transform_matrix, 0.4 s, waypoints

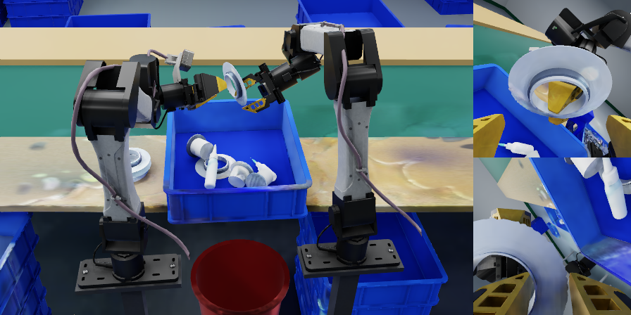R 339 -37 213, -10 89 -45, -49 -44 -75, 31. L 345 26 240, 26 -97 -4, -74 -22 63, 89. Camera -766 83 857, 80 -8 -59, -9 -100 0
right matrix: 0.865 -0.491 -0.103 0.339 -0.143 -0.437 0.888 -0.037 -0.481 -0.754 -0.448 0.213; gripper: 0.031
left matrix: 0.620 -0.741 0.259 0.345 0.136 -0.223 -0.965 0.026 0.773 0.633 -0.038 0.240; gripper: 0.089

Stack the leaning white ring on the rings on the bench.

right matrix: 0.865 -0.491 -0.103 0.339 -0.144 -0.440 0.887 -0.037 -0.480 -0.752 -0.451 0.213; gripper: 0.028
left matrix: 0.593 -0.780 0.198 0.351 0.128 -0.151 -0.980 0.002 0.795 0.607 0.010 0.245; gripper: 0.090
